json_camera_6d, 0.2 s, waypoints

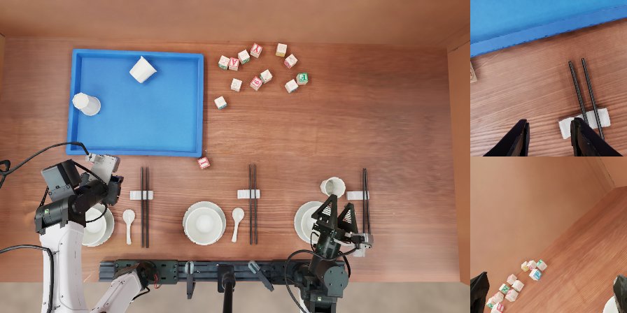R 284 127 739, 35 -94 8, 71 31 63, 91. L -350 66 812, 10 -24 96, 96 27 -4, 29. Camera 940, 3 -8 -100
{"right": {"position": [0.284, 0.127, 0.739], "rotation": [0.614, 0.163, -0.772, 0.710, 0.314, 0.630], "gripper": 0.091}, "left": {"position": [-0.350, 0.066, 0.812], "rotation": [0.250, -0.932, -0.261, 0.962, 0.269, -0.037], "gripper": 0.029}}

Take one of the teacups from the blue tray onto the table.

{"right": {"position": [0.285, 0.127, 0.739], "rotation": [0.613, 0.165, -0.772, 0.710, 0.314, 0.631], "gripper": 0.091}, "left": {"position": [-0.342, 0.028, 0.798], "rotation": [0.310, -0.880, -0.359, 0.935, 0.351, -0.053], "gripper": 0.030}}
